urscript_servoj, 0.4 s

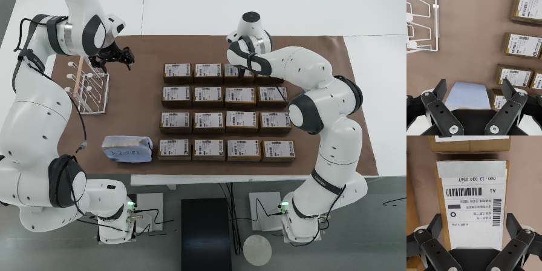R joints 15 30 4 -92 -3 124 -65, 645 -166 52, 1 1 -100, 100 -4 0, 88. L joints -4 -19 -8 -114 -3 98 -15, 460 343 318, 0 0 -100, 13 -99 0, 88. Camera -140 10 1135, 37 1 -93, -1 -100 -1
servoj([0.2609, 0.5164, 0.0734, -1.5986, -0.0563, 2.1626, -1.1307]) # right
rq_move(0) # right
servoj([-0.0660, -0.3365, -0.1405, -1.9944, -0.0509, 1.7063, -0.2639]) # left
rq_move(1) # left

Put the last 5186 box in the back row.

servoj([0.2589, 0.4337, 0.0831, -1.4861, -0.0438, 1.9506, -1.1389]) # right
servoj([-0.0660, -0.3365, -0.1405, -1.9944, -0.0509, 1.7073, -0.2639]) # left
rq_move(0) # left
